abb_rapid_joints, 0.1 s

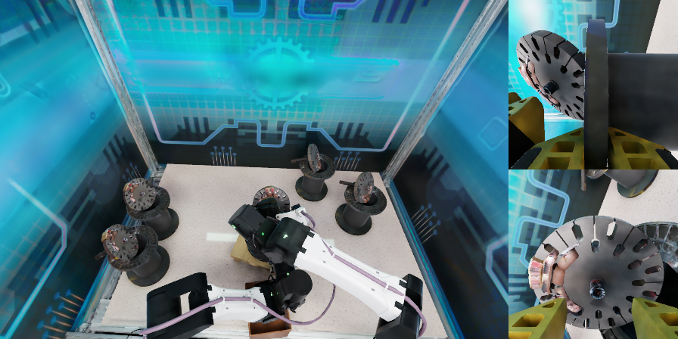R joints 60 105 106 -58 54 115, 331 1 299, 85 -12 -51, -51 -39 -77, 42. L joints -70 107 58 45 -84 85, 287 -12 226, 97 24 -1, -1 0 -100, 13. Camera -59 43 895, 68 3 -73, 5 -100 1
T_ROB_R: MoveAbsJ [60.2,105.4,106.2,-58.0,53.8,114.9], vmax, fine, tool0;
T_ROB_R: g_MoveTo 41.7;
T_ROB_L: MoveAbsJ [-70.4,107.3,57.6,45.3,-84.4,85.5], vmax, fine, tool0;
T_ROB_L: g_MoveTo 13.0;

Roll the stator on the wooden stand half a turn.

T_ROB_R: MoveAbsJ [58.6,105.7,103.8,-52.1,50.8,114.6], vmax, fine, tool0;
T_ROB_R: g_MoveTo 41.4;
T_ROB_L: MoveAbsJ [-70.5,107.0,57.1,43.9,-83.9,85.4], vmax, fine, tool0;
T_ROB_L: g_MoveTo 0.0;
